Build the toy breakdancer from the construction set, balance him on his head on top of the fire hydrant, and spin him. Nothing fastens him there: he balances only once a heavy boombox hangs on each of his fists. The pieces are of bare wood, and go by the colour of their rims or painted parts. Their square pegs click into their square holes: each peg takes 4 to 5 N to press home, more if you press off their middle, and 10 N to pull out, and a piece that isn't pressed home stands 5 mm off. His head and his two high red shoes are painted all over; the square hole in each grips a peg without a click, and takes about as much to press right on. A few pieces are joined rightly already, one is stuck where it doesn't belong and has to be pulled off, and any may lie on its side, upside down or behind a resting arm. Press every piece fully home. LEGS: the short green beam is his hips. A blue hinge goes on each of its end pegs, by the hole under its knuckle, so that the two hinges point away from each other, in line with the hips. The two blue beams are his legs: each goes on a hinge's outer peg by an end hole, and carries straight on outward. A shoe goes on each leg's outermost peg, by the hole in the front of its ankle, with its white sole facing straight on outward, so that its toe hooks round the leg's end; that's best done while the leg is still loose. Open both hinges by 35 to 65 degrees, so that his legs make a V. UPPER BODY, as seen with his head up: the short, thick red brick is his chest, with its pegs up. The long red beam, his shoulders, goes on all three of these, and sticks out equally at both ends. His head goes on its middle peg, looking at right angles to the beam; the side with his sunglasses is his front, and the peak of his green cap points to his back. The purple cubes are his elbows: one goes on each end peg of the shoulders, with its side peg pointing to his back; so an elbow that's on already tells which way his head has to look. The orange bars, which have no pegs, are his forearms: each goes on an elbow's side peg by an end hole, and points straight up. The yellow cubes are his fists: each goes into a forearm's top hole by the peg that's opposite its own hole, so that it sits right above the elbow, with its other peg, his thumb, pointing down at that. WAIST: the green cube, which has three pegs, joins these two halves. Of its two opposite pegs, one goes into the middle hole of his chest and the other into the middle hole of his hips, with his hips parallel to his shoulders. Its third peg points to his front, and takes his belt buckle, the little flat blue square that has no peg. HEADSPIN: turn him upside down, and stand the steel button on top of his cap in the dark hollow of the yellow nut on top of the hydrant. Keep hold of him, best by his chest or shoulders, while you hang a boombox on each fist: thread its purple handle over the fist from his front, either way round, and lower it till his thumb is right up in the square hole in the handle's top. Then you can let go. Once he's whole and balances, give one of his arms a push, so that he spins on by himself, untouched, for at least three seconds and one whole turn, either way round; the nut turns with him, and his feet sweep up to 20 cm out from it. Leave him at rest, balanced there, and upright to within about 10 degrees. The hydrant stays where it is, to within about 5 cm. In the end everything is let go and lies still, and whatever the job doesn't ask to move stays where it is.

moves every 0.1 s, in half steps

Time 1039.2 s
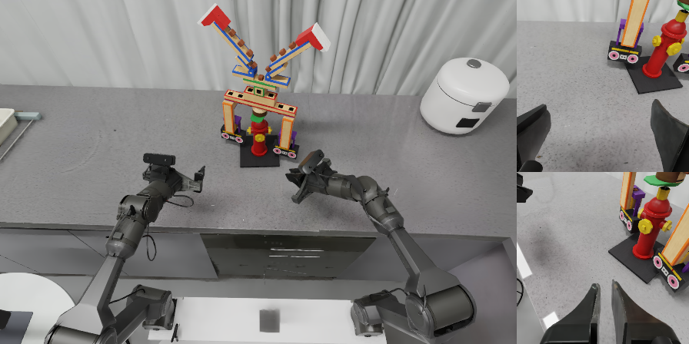C556 R523673365432549554563501578021 L453669367519555581598497480100

R500500500500500500540
R500500500500500500540
R500500500500500500540
R500500500500500500539
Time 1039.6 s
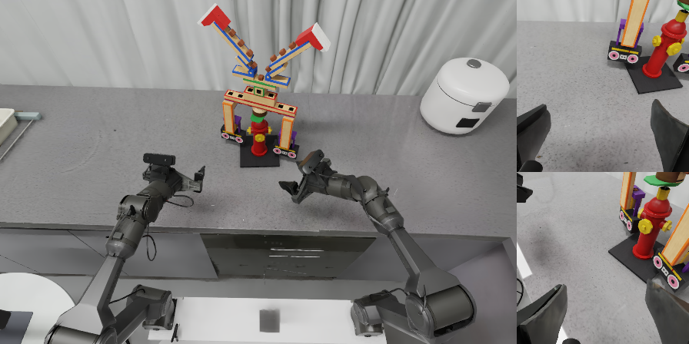C556 R523673365432549554563501578083 L453669367519555581598497480100

R500500500500500500523
R500500500500500500509
hold
hold
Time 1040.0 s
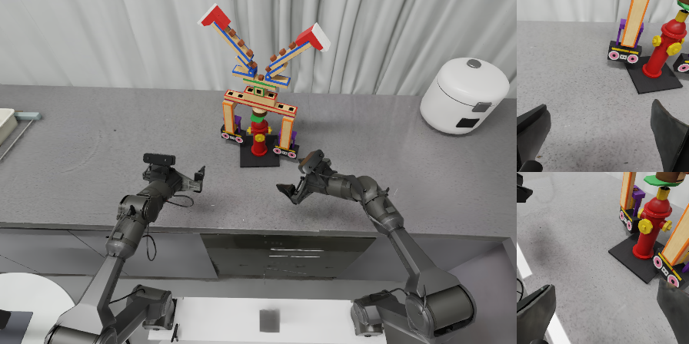C556 R523673365432549554563501578098 L453669367519555581598497480100

hold
hold
hold
hold
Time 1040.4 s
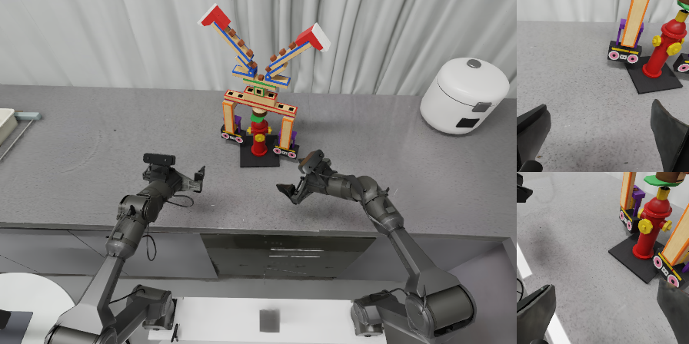C556 R523673365432549554563501578098 L453669367519555581598497480100

hold
hold
hold
hold
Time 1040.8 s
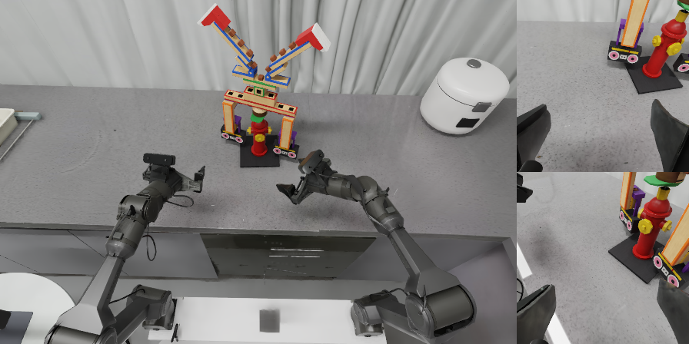C556 R523673365432549554563501578098 L453669367519555581598497480100

hold
hold
hold
hold
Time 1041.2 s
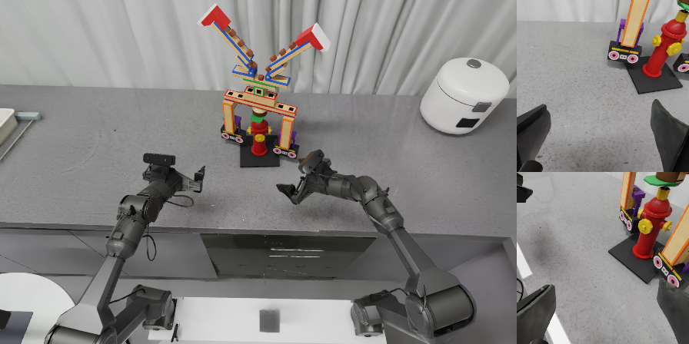C556 R523673365432549554563501578098 L453669367519555581598497480100

done
